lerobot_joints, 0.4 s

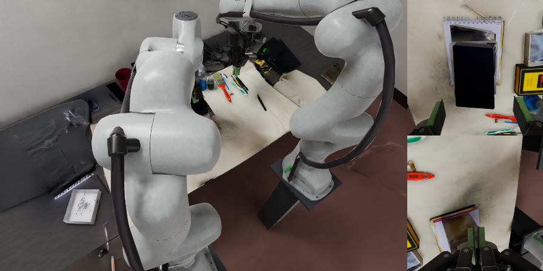R joints -40 2 37 -121 12 99 91, 438 -273 237, -37 24 -90, -91 7 40, 6. L joints -13 3 -25 -119 3 121 -127, 442 -31 252, 1 4 -100, 100 -4 1, 88. Camera -152 310 1056, 43 -30 -85, -57 -82 0
{"right_j1.pos": -39.9, "right_j2.pos": 2.0, "right_j3.pos": 36.6, "right_j4.pos": -121.3, "right_j5.pos": 12.0, "right_j6.pos": 99.5, "right_j7.pos": 90.6, "right_grip.pos": 7, "left_j1.pos": -13.1, "left_j2.pos": 3.0, "left_j3.pos": -24.8, "left_j4.pos": -118.7, "left_j5.pos": 3.3, "left_j6.pos": 121.0, "left_j7.pos": -126.5, "left_grip.pos": 100}

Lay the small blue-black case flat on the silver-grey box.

{"right_j1.pos": -39.9, "right_j2.pos": 2.0, "right_j3.pos": 36.6, "right_j4.pos": -121.3, "right_j5.pos": 12.0, "right_j6.pos": 99.5, "right_j7.pos": 90.6, "right_grip.pos": 7, "left_j1.pos": -12.9, "left_j2.pos": 2.6, "left_j3.pos": -24.7, "left_j4.pos": -119.1, "left_j5.pos": -0.1, "left_j6.pos": 121.1, "left_j7.pos": -123.1, "left_grip.pos": 100}
